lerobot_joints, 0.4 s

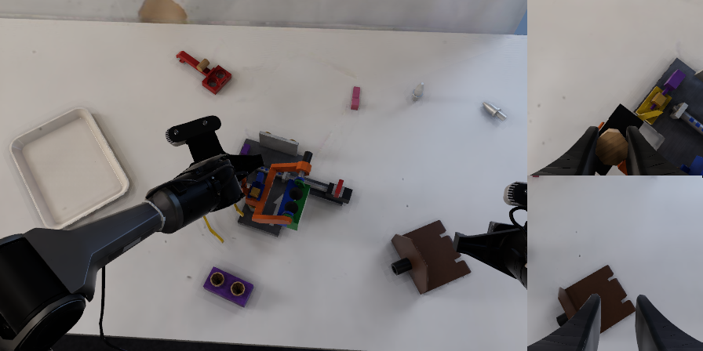R joints -10 48 -46 -2 55 1, 224 -316 250, 61 -8 -79, -11 -99 2, 23. L joints -44 103 -68 35 48 -86, 359 110 117, 48 16 -86, 37 -93 3, 19. Camera -1 -14 873, 43 4 -90, 6 -100 -2
{"right_j1.pos": -9.7, "right_j2.pos": 48.1, "right_j3.pos": -45.6, "right_j4.pos": -1.5, "right_j5.pos": 54.7, "right_j6.pos": 1.3, "right_grip.pos": 23, "left_j1.pos": -44.2, "left_j2.pos": 103.2, "left_j3.pos": -68.1, "left_j4.pos": 35.4, "left_j5.pos": 47.7, "left_j6.pos": -86.1, "left_grip.pos": 19}

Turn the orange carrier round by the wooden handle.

{"right_j1.pos": -9.7, "right_j2.pos": 48.1, "right_j3.pos": -45.6, "right_j4.pos": -1.5, "right_j5.pos": 54.7, "right_j6.pos": 1.3, "right_grip.pos": 22, "left_j1.pos": -46.8, "left_j2.pos": 101.7, "left_j3.pos": -65.4, "left_j4.pos": 35.9, "left_j5.pos": 49.8, "left_j6.pos": -90.4, "left_grip.pos": 15}
